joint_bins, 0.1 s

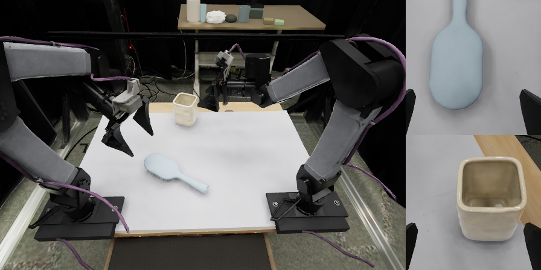R joints 24 94 43 35 -44 -10, 341 -34 156, 35 92 -19, 93 -35 -2, 87. L joints -15 82 56 -83 53 112, 142 152 145, -39 -72 -57, -88 47 1, 87. Camera -255 -1 572, 70 -4 -71, -4 -100 2

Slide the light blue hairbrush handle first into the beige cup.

127 133 126 135 128 128 255 129 132 123 138 126 129 255
